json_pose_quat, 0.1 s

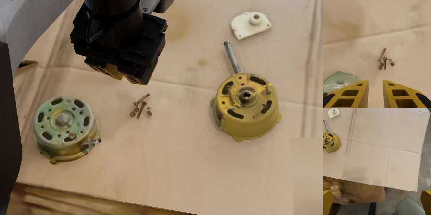R 278 -273 310, 46 1 -89, 0 -100 -1, 94. L 421 83 74, 1 -1 -100, -33 -94 1, 13. Camera -5 -12 705, 51 7 -86, 4 -100 -6
{"right": {"position": [0.278, -0.273, 0.310], "rotation": [0.006, -0.972, -0.001, -0.236], "gripper": 0.094}, "left": {"position": [0.421, 0.083, 0.074], "rotation": [0.004, 0.985, -0.170, 0.007], "gripper": 0.013}}

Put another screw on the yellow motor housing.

{"right": {"rotation": [0.006, -0.971, -0.001, -0.237]}, "left": {"position": [0.449, 0.077, 0.064], "rotation": [0.000, 0.968, -0.247, 0.029]}}
